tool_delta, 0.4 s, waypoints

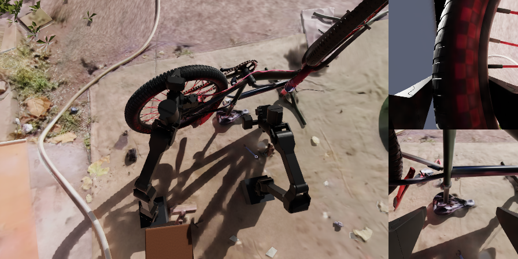R 305 850 399, -14 65 74, 98 -1 19, 86. L -65 582 429, 8 -6 99, -10 99 7, 55. Camera 1237, 0 94 35, 100 0 0

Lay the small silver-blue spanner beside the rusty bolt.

R500500500500500500500 L501503501499500500530
